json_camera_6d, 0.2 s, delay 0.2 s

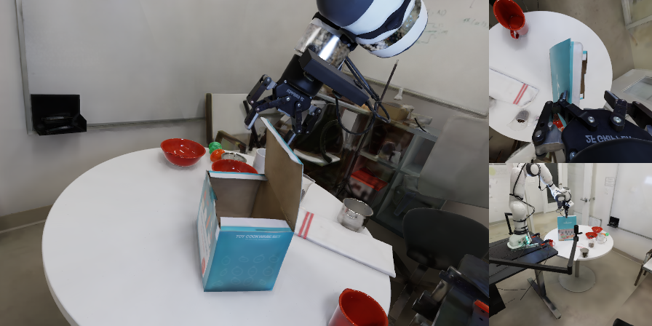R 42 -50 590, -50 81 31, -84 -36 -41, 87. Camera 504, 22 -88 -42
{"arm": {"position": [0.042, -0.050, 0.590], "rotation": [0.220, 0.466, -0.857, -0.836, -0.363, -0.412], "gripper": 0.087}}

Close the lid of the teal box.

{"arm": {"position": [-0.027, -0.023, 0.593], "rotation": [0.204, 0.468, -0.860, -0.877, -0.304, -0.373], "gripper": 0.088}}
